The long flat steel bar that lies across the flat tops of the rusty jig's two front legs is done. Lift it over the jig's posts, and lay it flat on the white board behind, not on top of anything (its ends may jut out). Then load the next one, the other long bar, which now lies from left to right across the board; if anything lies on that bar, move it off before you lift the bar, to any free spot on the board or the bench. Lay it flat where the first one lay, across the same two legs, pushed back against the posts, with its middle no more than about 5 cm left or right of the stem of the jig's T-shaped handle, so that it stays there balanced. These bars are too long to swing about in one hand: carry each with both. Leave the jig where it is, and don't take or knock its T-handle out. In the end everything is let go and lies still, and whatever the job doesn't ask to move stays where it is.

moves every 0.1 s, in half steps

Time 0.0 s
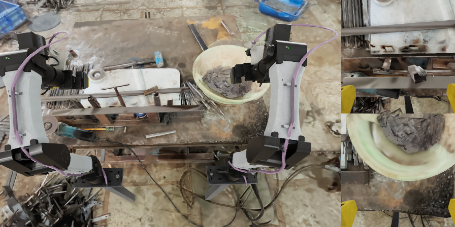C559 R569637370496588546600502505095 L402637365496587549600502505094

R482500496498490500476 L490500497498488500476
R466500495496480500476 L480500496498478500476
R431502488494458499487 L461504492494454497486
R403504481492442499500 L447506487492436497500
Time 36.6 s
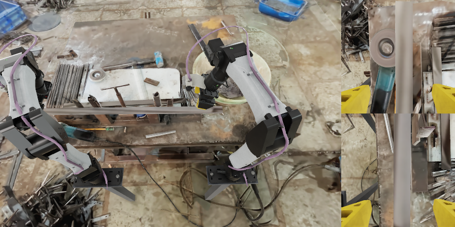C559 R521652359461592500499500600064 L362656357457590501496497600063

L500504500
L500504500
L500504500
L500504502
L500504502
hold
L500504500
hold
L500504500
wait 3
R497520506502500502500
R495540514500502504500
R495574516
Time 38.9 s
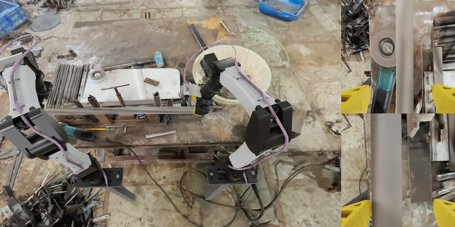C559 R520671363460592498501502600064 L362657356457590501496497600063

R497512510
R499510510
R499510512
R499508514
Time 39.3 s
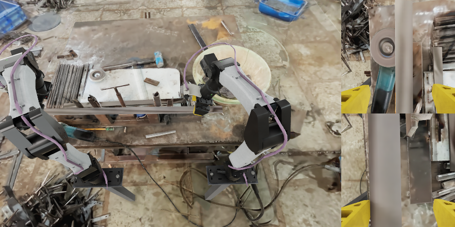C559 R520672364460592497501503600064 L362657356457590501496497600063

R499506514
R497502512
R497500510
R497500510
R497500510
R497500510
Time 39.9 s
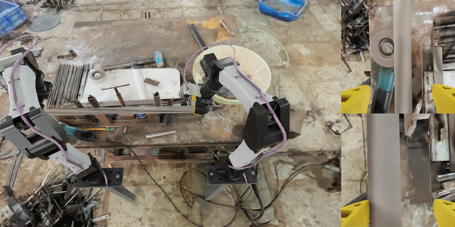C559 R520672365460592497501504600064 L362657356457590501496497600063

R497500508
R498500504
hold
hold
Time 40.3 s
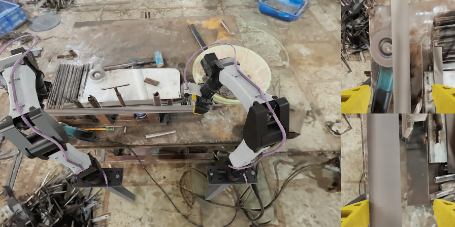C559 R519672365458591497500503600064 L362657356457590501496497600063

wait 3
R501490488
R502480478
R505450472
R505420466
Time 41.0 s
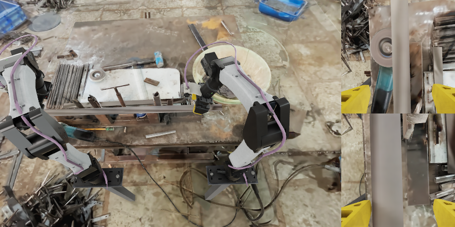C559 R519669365458591498500503600064 L362657356457590501496497600063

R507406465506500501500
R510414457506500499500
R512438455502500496500
R512456459500500496500
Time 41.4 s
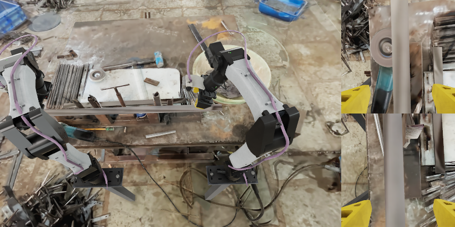C559 R520656363456590503500496600064 L362657356457590501496497600063

R509472467
R509480471501500494500
R506484476
R506488480
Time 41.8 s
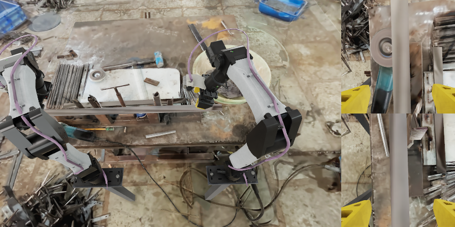C559 R520654361456590503500497600064 L362657356457590501496497600063

R506490482
R505492484
R505492484
R507492485
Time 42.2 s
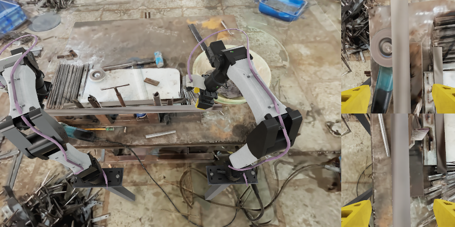C559 R520654361457590503499497600064 L362657356457590501496497600063

R507492487
R507496493
R504500498
hold
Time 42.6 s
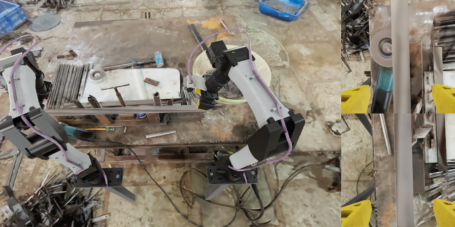C559 R521653359458591504500496600064 L362657356457590501496497600063

hold
hold
hold
hold
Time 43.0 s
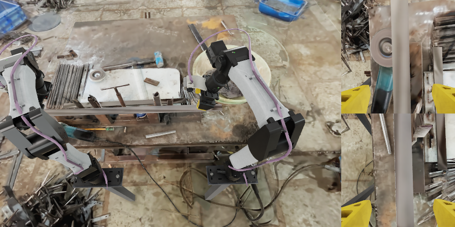C559 R521653359459591504500496600064 L362657356457590501496497600063

hold
hold
hold
hold
